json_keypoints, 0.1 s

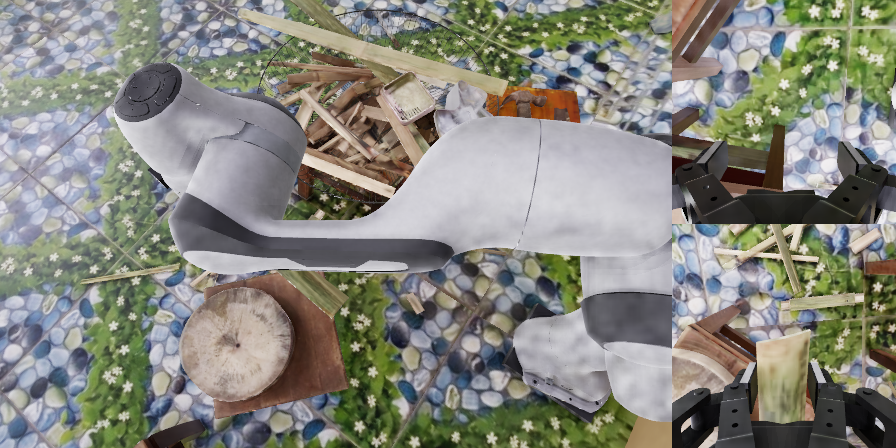R 608 -41 375, -1 -3 -100, -8 -100 3, 37. L 322 274 317, -2 2 -100, -100 2 2, 85. Camera 321 63 987, 24 -30 -92, -80 -60 -2
{"right": {"points": [609.8, -37.5, 494.9, 610.4, -12.0, 374.2, 605.7, -69.3, 375.8]}, "left": {"points": [325.1, 272.0, 437.0, 269.9, 275.1, 318.3, 374.8, 273.5, 315.8]}}

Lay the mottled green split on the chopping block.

{"right": {"points": [609.9, 9.4, 480.9, 610.3, 16.7, 360.7, 609.4, -4.0, 361.2]}}
